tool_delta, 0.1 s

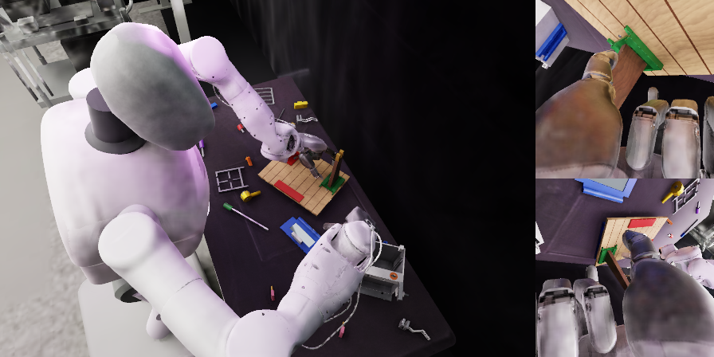R 187 885 446, -26 91 31, -91 -13 -39, 54, tips -57 -63 199, -55 -129 199, -27 -77 97, -7 -80 91, 11 -88 81. L 182 978 702, 39 86 -33, 63 1 77, 63, tips -56 60 196, -56 133 197, -27 77 97, -6 80 92, 12 87 83. Camera 1063, -1 83 56, 100 1 0

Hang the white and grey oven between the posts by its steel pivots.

R520503486506523482491t502496499i502505500 L500500500500500500503t500501500i500499500
